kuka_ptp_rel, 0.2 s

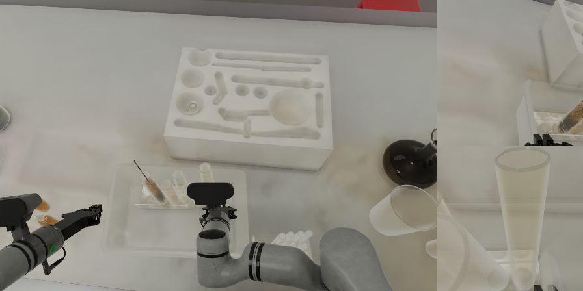R joints 75 128 -149 -58 -151 -69 271, 362 55 26, 48 3 -88, 7 -100 1, 11. L joints 25 -96 77 123 122 68 -187, 295 343 156, 61 -14 -78, 7 -97 22, 5. Camera 149 17 860, 44 7 -90, 11 -99 -2

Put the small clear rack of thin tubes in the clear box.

R: PTP_REL {A1 0.12, A2 -0.06, A3 -0.19, A4 -0.06, A5 0.15, A6 0.04, A7 0.16}
R: GRIP(10.4)
L: GRIP(4.5)
